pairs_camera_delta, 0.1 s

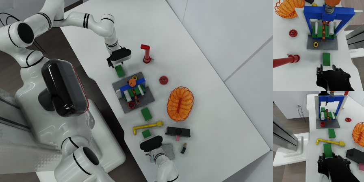R 63 240 1294, -19 -20 96, 91 -39 10, 36. L -100 -142 1390, 6 40 92, -92 39 -10, 46. Camera 1347, -1 -27 -96

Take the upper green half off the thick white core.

R: position x=+0 y=+2 z=+6 rotation rx=+0.1 ry=-0.2 rz=+0.2 grip=-36 | L: position x=+0 y=+0 z=+0 grip=+1
